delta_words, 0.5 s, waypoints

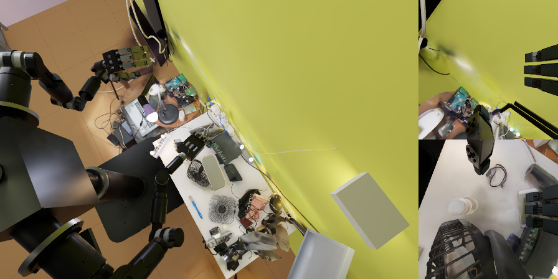R -132 1215 259, -22 94 -28, -94 -28 -20, 114, tips -112 -40 144, -161 -173 131, -136 -195 131, -109 -214 123. L -386 982 670, 65 63 42, 54 -78 33, 114, tips -112 41 144, -161 174 130, -136 197 129, -109 216 121. Camera 1278, 0 97 26, 100 0 0

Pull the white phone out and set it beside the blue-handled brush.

R right 1 down 8 near 1 tipaway 0t500500500i501501500m500500500r500500500 L right 1 up 2 tipaway 0i500500500m501499500r501499500
